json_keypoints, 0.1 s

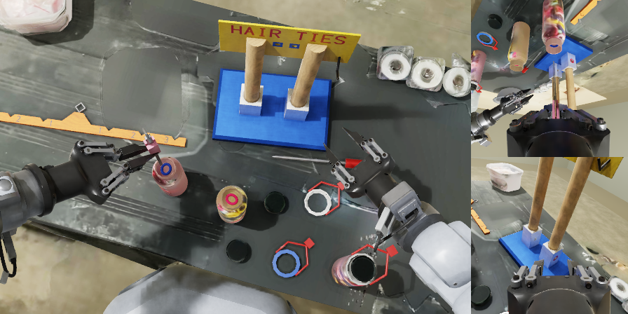R 456 -130 156, 61 58 -54, 77 -58 25, 42. L 326 152 287, 59 -61 -53, 71 70 -1, 11. Camera 165 -23 1134, 21 6 -98, 26 -97 0
{"right": {"points": [382.4, -199.0, 221.3, 431.5, -111.5, 148.5, 479.7, -147.7, 164.1]}, "left": {"points": [254.6, 224.9, 350.2, 336.7, 162.6, 286.8, 314.6, 140.9, 287.0]}}

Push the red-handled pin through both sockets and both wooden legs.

{"right": {"points": [398.9, -215.9, 217.7, 434.7, -132.5, 133.5, 486.4, -161.2, 149.3]}, "left": {"points": [254.8, 224.8, 350.2, 332.9, 158.7, 286.8, 318.7, 144.7, 287.0]}}
